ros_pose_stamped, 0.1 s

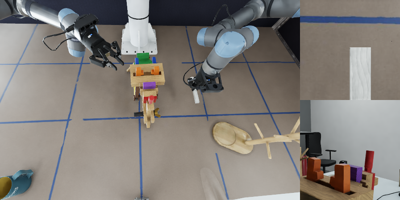R 464 -83 299, 71 69 -14, 69 -72 0, 34. L 480 301 114, -2 0 -100, 0 -100 0, 18. Camera 807 5 703, -41 7 -91, 6 100 5
right_pose: {position: {x: 0.4644, y: -0.0833, z: 0.2985}, orientation: {x: -0.700, y: -0.284, z: -0.608, w: 0.244}}
right_gripper: {position: 0.0336}
left_pose: {position: {x: 0.4801, y: 0.3006, z: 0.1141}, orientation: {x: -1.000, y: 0.000, z: 0.011, w: 0.001}}
left_gripper: {position: 0.0180}

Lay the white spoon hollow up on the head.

right_pose: {position: {x: 0.4644, y: -0.0834, z: 0.2988}, orientation: {x: -0.700, y: -0.284, z: -0.608, w: 0.244}}
right_gripper: {position: 0.0338}
left_pose: {position: {x: 0.5019, y: 0.2242, z: 0.2040}, orientation: {x: -1.000, y: -0.005, z: 0.020, w: 0.002}}
left_gripper: {position: 0.0000}
